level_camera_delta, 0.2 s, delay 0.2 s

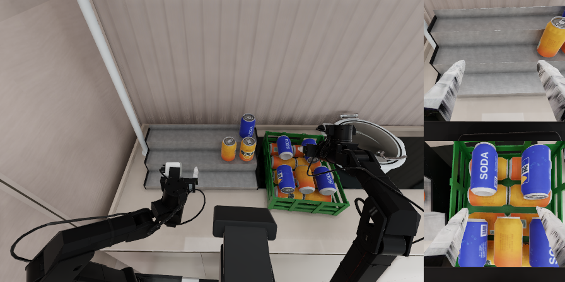R 393 596 484, 0 70 72, 99 8 -8, 86. L -105 558 366, 4 26 96, 100 0 -4, 87. Camera 843, 0 75 67, 100 1 0

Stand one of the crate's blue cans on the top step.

R479569582491501512499 L500500500500500500499
